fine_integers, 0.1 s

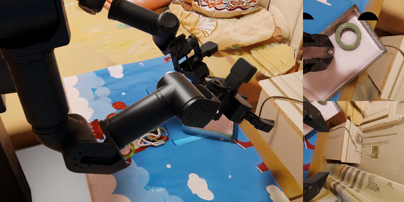R 586 -219 182, 80 16 -57, 18 -98 -2, 108. L 539 41 23, 25 -10 -96, 24 -96 16, 25. Camera 37 -816 904, 24 70 -67, 94 -33 0
58627,-21859,18171,-26925,-2315,-14001,10780,53931,4062,2303,29615,3955,3556,2459

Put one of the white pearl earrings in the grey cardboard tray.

58627,-21859,18171,-26925,-2315,-14001,10780,54104,4318,2308,29682,3879,3656,3267
